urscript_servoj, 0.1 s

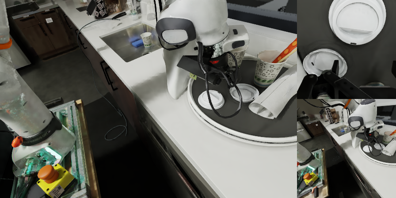R joints 19 25 -32 -119 47 154 -61, 638 -129 69, 33 6 -94, -21 98 -1, 88. Camera 258 -495 473, 20 71 -67, 90 -40 -16
servoj([0.3385, 0.4403, -0.5499, -2.0802, 0.8191, 2.6893, -1.0586])
rq_move(0)

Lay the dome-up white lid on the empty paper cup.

servoj([0.3924, 0.4443, -0.6410, -2.0751, 0.6520, 2.5688, -0.9155])
